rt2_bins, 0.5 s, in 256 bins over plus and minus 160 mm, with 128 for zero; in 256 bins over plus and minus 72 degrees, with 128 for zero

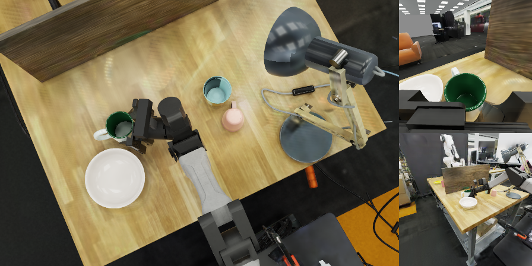R 637 89 23, 54 80 -28, 81 -58 -9, 69. Camera 388 -4 1135, 13 -7 -99, -48 -88 0

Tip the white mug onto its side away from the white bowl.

0 89 77 150 137 185 90 160
